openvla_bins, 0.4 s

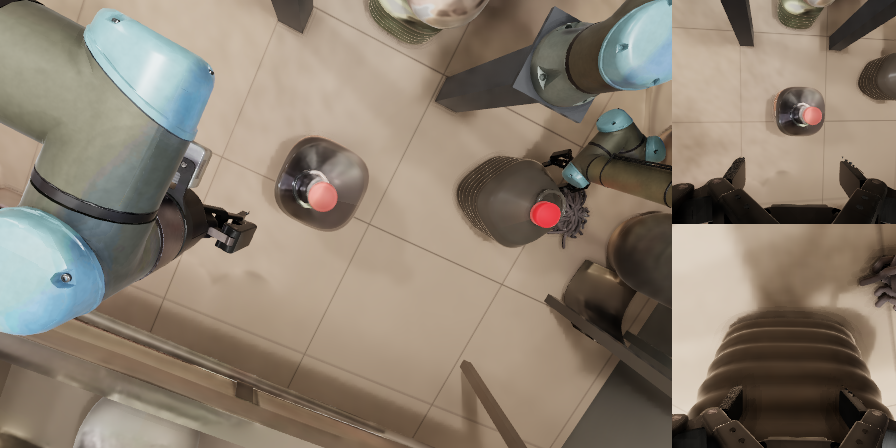R 720 -160 1399, -50 15 85, 60 77 21, 88. L -164 -27 544, 6 -17 98, 90 43 2, 87. Camera 1531, 5 22 -97

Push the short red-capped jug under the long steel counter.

129 122 143 126 127 126 255 128 128 128 128 128 128 253
